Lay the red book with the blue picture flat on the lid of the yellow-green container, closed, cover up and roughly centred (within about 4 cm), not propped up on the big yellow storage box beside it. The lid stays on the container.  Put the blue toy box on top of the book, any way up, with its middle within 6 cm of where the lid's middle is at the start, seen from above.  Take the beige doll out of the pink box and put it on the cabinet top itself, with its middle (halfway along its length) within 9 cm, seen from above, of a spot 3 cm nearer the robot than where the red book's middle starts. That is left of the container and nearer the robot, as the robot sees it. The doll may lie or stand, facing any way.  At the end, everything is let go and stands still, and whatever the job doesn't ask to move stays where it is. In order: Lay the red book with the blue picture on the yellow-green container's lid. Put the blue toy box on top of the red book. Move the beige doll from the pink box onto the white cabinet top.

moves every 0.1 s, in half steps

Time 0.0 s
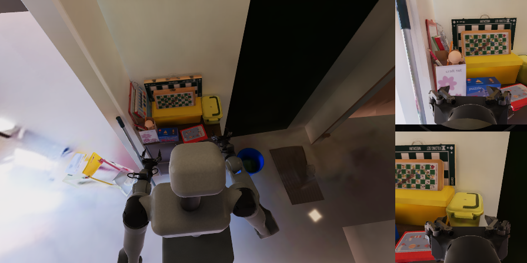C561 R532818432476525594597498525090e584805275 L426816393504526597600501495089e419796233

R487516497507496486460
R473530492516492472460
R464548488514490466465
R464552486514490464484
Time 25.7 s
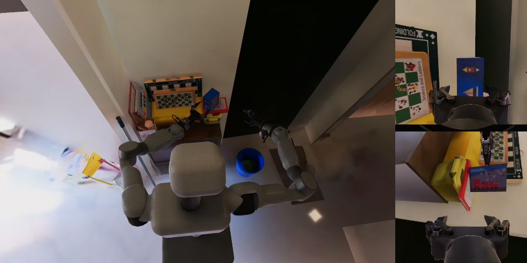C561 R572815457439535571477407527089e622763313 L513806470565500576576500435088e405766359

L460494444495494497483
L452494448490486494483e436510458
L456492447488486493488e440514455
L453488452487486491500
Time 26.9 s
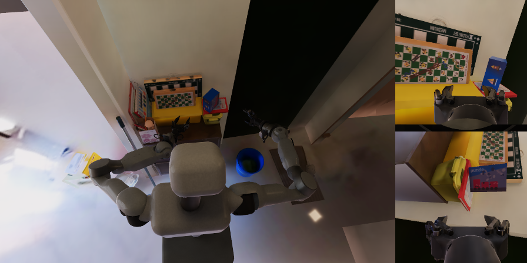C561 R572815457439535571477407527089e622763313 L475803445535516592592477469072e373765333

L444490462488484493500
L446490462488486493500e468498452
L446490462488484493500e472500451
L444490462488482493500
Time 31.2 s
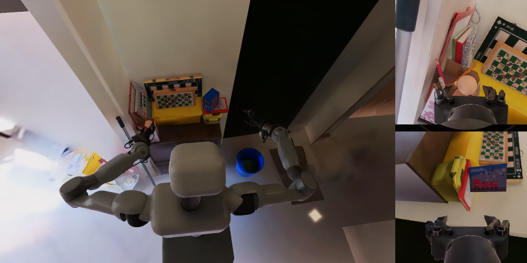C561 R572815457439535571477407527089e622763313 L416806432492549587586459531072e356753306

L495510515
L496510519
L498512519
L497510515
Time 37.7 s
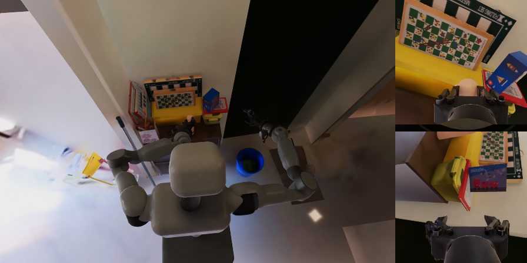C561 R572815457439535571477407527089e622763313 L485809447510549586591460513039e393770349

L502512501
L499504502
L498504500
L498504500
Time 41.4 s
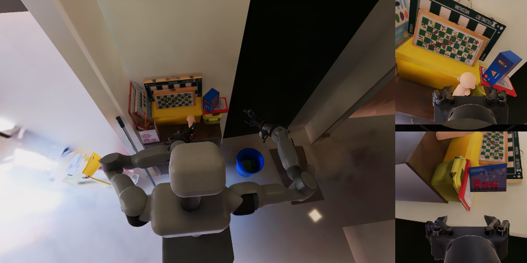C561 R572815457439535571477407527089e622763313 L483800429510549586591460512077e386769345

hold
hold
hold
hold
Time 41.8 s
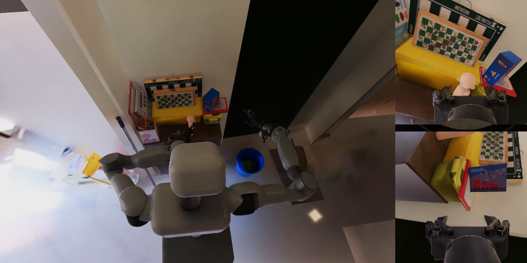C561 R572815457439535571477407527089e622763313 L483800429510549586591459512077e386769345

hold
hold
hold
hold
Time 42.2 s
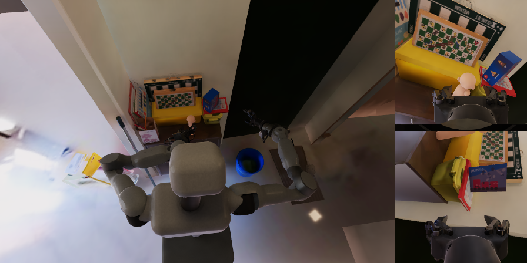C561 R572815457439535571477407527089e622763313 L483800429510549586591459512077e386769345

hold
hold
hold
hold
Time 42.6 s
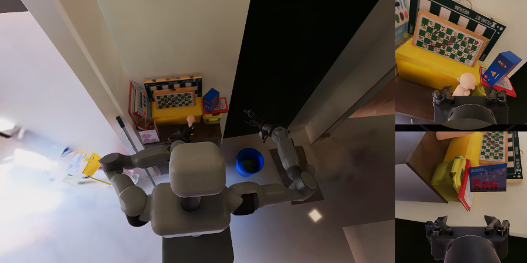C561 R572815457439535571477407527089e622763313 L483800429510549586591459512077e386769345

done
